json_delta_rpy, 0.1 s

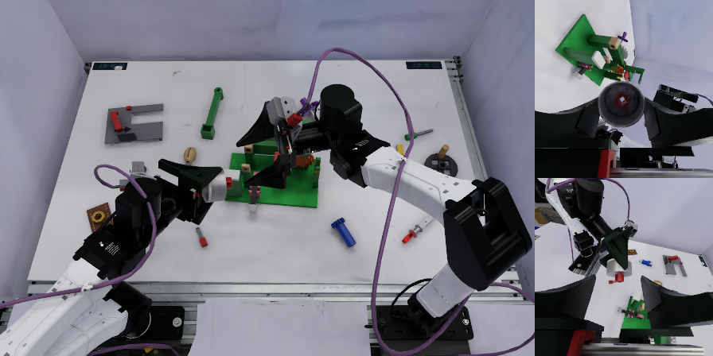R 254 62 281, -21 98 -3, 98 21 6, 83. L 244 137 211, 82 -40 -40, 34 -21 92, 72. Camera -155 3 955, 48 2 -88, 0 -100 -2

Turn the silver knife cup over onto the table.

{"right": {"grip": 1.00}, "left": {"rotation": {"roll": 0.2, "pitch": -0.1, "yaw": 0.1}, "grip": 0.37}}
